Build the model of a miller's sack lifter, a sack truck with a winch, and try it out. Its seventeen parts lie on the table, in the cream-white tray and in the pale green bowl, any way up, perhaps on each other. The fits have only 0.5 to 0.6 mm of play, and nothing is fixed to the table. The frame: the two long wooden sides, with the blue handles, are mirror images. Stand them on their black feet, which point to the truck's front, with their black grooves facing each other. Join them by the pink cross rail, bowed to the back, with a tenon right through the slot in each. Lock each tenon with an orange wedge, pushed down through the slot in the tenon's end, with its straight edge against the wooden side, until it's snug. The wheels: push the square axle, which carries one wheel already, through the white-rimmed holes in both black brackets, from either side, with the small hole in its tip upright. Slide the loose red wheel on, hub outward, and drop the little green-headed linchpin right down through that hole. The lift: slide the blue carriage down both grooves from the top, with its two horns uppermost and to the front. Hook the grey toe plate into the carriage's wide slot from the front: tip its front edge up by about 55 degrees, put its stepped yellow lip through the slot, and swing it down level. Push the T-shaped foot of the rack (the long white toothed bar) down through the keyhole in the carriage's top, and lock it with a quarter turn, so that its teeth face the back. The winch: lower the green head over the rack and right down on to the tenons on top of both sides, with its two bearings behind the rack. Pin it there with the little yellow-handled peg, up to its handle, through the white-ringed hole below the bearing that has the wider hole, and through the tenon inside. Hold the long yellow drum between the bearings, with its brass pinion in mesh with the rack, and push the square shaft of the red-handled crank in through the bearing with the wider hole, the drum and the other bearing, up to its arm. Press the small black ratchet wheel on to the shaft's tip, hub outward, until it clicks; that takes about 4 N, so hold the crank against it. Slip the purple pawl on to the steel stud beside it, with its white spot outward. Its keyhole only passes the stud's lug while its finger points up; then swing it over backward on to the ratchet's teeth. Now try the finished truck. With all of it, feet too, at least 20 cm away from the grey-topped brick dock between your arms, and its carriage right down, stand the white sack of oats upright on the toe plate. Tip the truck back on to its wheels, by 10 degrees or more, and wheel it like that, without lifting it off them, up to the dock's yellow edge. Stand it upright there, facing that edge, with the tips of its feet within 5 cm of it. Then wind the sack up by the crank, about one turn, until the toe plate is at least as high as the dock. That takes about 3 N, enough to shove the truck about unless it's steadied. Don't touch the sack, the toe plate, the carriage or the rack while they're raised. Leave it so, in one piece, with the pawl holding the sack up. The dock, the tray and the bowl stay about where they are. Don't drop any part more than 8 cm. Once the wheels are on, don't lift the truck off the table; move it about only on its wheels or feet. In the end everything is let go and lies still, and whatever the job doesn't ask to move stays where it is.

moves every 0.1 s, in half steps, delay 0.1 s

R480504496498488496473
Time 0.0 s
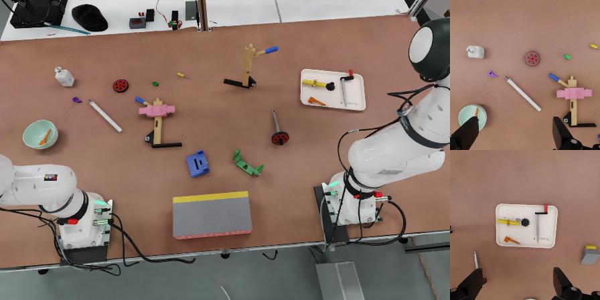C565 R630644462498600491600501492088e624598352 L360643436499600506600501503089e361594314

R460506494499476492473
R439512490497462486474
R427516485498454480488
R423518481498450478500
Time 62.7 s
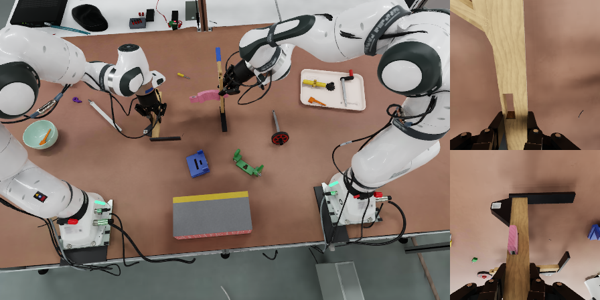C565 R493719418434575493510500401031e601602354 L422748400505598482600495498031e378602335

L516420479533528467490
L514420481533526467490
L512424483533526467490
L511428489535526469490
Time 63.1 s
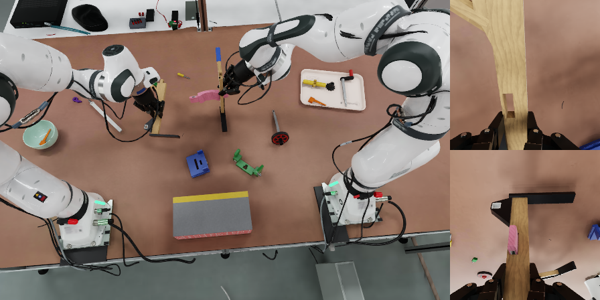C565 R493719418434575493510500401031e601602354 L426739401518598497596482481031e373597325

L513430491535528469490
L517432493535528469490
L521432494535528469490
L524434498535526471490
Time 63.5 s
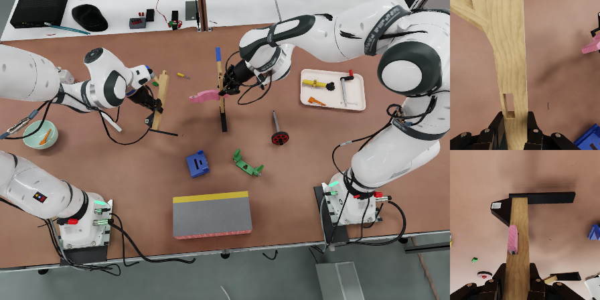C565 R493719418434575493510500401031e601602354 L429731403533594509588473462031e369595317

L524434502537526471490
L528438506537526469490
L529440509535526469490
L535446513535526469490
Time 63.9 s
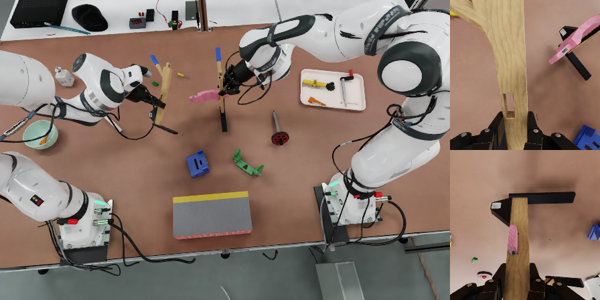C565 R493719418434575493510500401031e601602354 L433724405548586519577469444031e366594313

L542448520535526469490
L554460525535526467490
L560470529535528465490
L557492531535526467490
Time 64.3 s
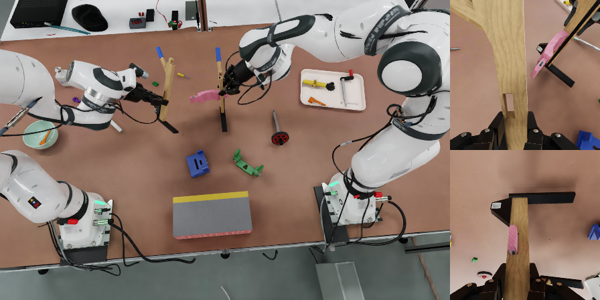C565 R493719418434575493510500401031e601602354 L439719406562574525563471428031e366594313

L555510535535526467490
L549526535535524469490
L543534536535524469490
L537540537535522469490
